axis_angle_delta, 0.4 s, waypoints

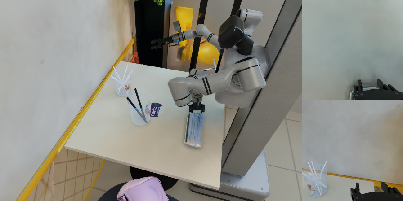R 510 -326 199, 92 26 -30, 27 -96 -1, 64. L 143 42 25, -10 -20 -97, -98 -16 14, 47. Camera 166 910 963, 20 -67 -71, -96 -28 0

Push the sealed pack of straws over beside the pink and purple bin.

left position: 0.1 6.1 -0.1; rotation: 0.62 0.14 0.77 0.8; gripper: 4.8
